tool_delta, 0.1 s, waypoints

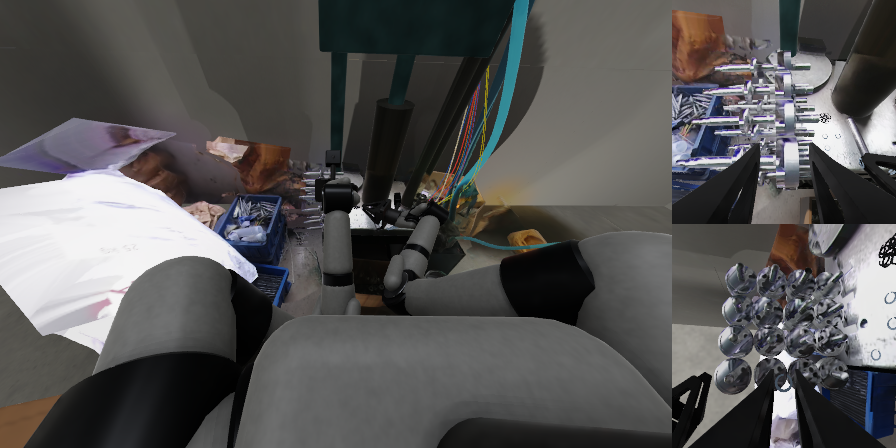R 125 472 542, -80 15 58, 21 98 4, 17. L -1 369 522, -1 50 87, 100 0 2, 41. Base. Camera 605, 2 72 69, 100 -3 0

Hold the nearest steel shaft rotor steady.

R490490504511502511496 L500500500501499501501 B500500500
